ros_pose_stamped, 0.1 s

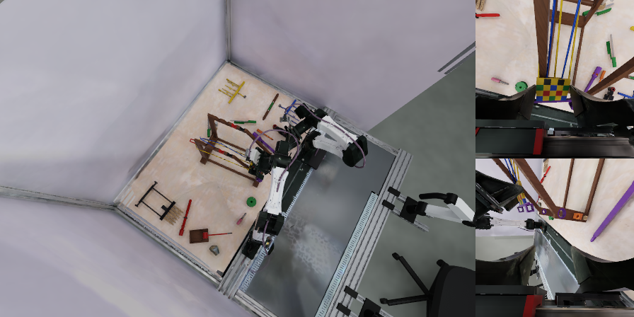R 118 -181 155, 37 86 -34, 21 -44 -87, 79. L 204 15 214, 70 16 -70, 27 -96 5, 74. Camera 128 300 1298, 15 -24 -96, -84 -54 1
right_pose: {position: {x: 0.1177, y: -0.1812, z: 0.1547}, orientation: {x: -0.820, y: 0.013, z: -0.218, w: 0.530}}
right_gripper: {position: 0.0787}
left_pose: {position: {x: 0.2042, y: 0.0154, z: 0.2139}, orientation: {x: -0.911, y: -0.135, z: -0.388, w: 0.033}}
left_gripper: {position: 0.0740}

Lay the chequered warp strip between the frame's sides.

right_pose: {position: {x: 0.1178, y: -0.1813, z: 0.1547}, orientation: {x: -0.820, y: 0.012, z: -0.218, w: 0.530}}
right_gripper: {position: 0.0798}
left_pose: {position: {x: 0.2079, y: -0.0123, z: 0.2004}, orientation: {x: -0.919, y: -0.182, z: -0.350, w: -0.020}}
left_gripper: {position: 0.0307}
